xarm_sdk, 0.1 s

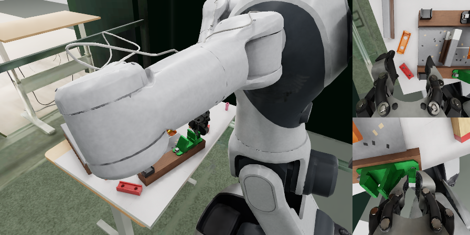R 203 7 80, -1 0 -100, -43 -90 0, 13. L 391 286 216, 49 -13 -86, -25 -97 0, 54. Camera -114 660 698, 44 -67 -60, -83 -55 0
right.set_servo_cartesian([203.4, 6.9, 79.8, 179.8, 0.3, -25.3])
right.set_gripper_position(91)
left.set_servo_cartesian([391.2, 286.4, 216.0, -179.8, -30.2, -14.8])
left.set_gripper_position(384)

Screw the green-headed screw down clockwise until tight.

right.set_servo_cartesian([203.3, 6.7, 79.0, 179.9, 0.3, -34.8])
right.set_gripper_position(0)
left.set_gripper_position(387)
